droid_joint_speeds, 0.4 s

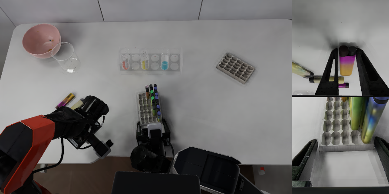R joints 69 127 -42 -51 -55 33, 277 10 14, 92 14 -36, 14 -99 -2, 78. L joints -29 104 -50 32 11 102, 235 235 13, 14 15 -98, -74 67 0, 22. Camera 8 -15 868, 40 5 -92, 3 -100 -4

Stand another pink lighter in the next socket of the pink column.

[0.00, 0.00, 0.00, 0.00, 0.00, 0.00, 0.31, 0.00, -0.12, -0.26, 0.40, 0.00, -0.02, 1.00]
